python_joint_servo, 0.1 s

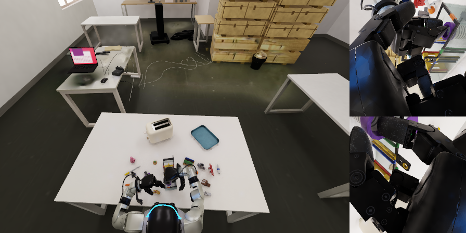R joints -39 -20 24 30 -38 -74 42, 249 -12 65, -2 3 -100, -30 95 3, 15, tips 6 75 129, 4 98 125, -40 44 61. L joints 2 38 -11 -7 3 -57 -27, 174 60 117, -25 -66 -71, -24 75 -61, 88, tips -10 -32 131, -11 -136 134, -41 -42 56. Camera -64 -54 1088, 67 3 -74, 4 -100 0
right.servo_j([-0.688, -0.342, 0.413, 0.518, -0.663, -1.297, 0.733])
right.gripper.move(0.015)
right.move_thumb(0.006, 0.075, 0.129)
right.move_index(0.004, 0.098, 0.125)
right.move_middle(-0.040, 0.044, 0.061)
left.servo_j([0.042, 0.671, -0.200, -0.115, 0.053, -0.999, -0.466])
left.gripper.move(0.088)
left.move_thumb(-0.010, -0.032, 0.131)
left.move_index(-0.011, -0.136, 0.134)
left.move_middle(-0.041, -0.042, 0.056)

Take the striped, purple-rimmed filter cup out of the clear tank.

right.servo_j([-0.687, -0.333, 0.395, 0.543, -0.735, -1.335, 0.688])
right.gripper.move(0.012)
right.move_index(0.004, 0.098, 0.126)
left.gripper.move(0.094)
